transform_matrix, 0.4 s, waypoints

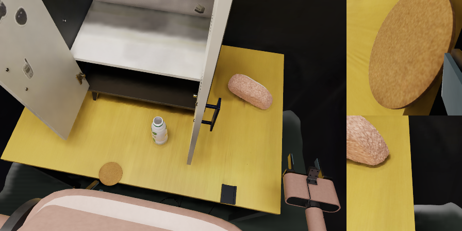R 373 -421 277, 93 -1 -36, -1 -100 3, 78. L 183 289 46, 84 -38 -39, -52 -37 -77, 41. Camera 68 -43 1132, 41 8 -91, 19 -98 0
right matrix: 0.362 -0.005 0.932 0.373 0.023 -1.000 -0.015 -0.421 0.932 0.026 -0.362 0.277; gripper: 0.078
left matrix: -0.143 -0.521 0.842 0.183 -0.848 -0.373 -0.375 0.289 0.509 -0.768 -0.388 0.046; gripper: 0.041

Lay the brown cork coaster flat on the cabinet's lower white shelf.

right matrix: 0.362 -0.005 0.932 0.373 0.023 -1.000 -0.015 -0.421 0.932 0.027 -0.362 0.277; gripper: 0.077
left matrix: -0.347 -0.347 0.871 0.170 -0.895 -0.154 -0.418 0.297 0.279 -0.925 -0.258 0.036; gripper: 0.042
